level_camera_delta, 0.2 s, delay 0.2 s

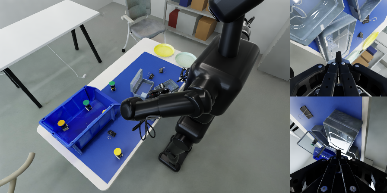R 229 839 756, -79 59 -15, 51 50 -70, 0. L 134 851 681, 11 67 74, -44 -63 64, 0. Camera 957, 0 80 60, 100 0 0

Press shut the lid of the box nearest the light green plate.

R486531488477503479500 L505517505492498497500
